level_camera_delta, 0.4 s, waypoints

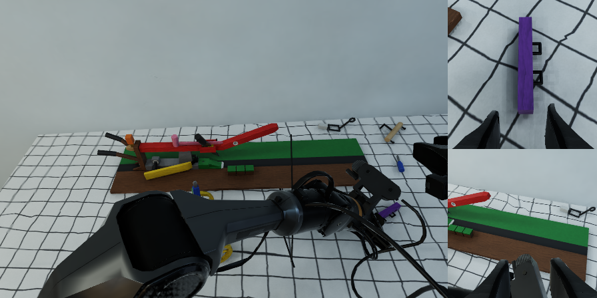R 248 261 256, -25 43 87, 96 -2 29, 25. L 263 510 310, 63 70 34, 47 0 -88, 27. Camera 550, -4 70 72, 100 5 0

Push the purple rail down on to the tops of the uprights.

R500500500500500500501 L523525511500500502501
